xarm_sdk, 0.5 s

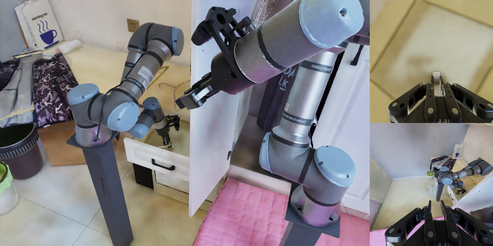R -242 -83 628, 12 70 -71, 99 -17 0, 30. L 309 249 -128, 21 -16 -96, -85 -52 -9, 20. Camera -686 -273 974, 70 30 -65, 40 -92 0
right.set_servo_cartesian([-242.3, -83.3, 628.2, 179.7, -44.9, 80.6])
right.set_gripper_position(295)
left.set_servo_cartesian([309.4, 248.7, -127.6, -174.5, -14.3, -59.8])
left.set_gripper_position(196)

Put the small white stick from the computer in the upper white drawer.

right.set_gripper_position(292)
left.set_servo_cartesian([309.3, 248.7, -136.5, -174.1, -14.5, -59.9])
left.set_gripper_position(327)
